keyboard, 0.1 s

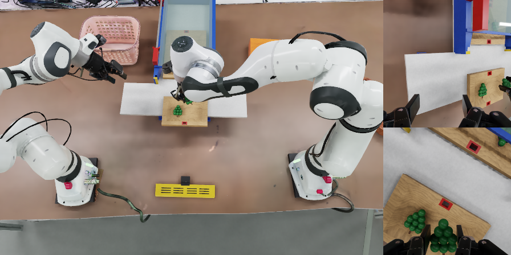R -29 1063 569, 2 100 -2, 87 -1 50, 41. L -315 1000 627, 53 85 -2, 85 -53 -3, 66. Camera 1267, -1 93 38, 100 1 0

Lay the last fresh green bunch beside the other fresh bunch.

R> d1 s4 e4 L> x1
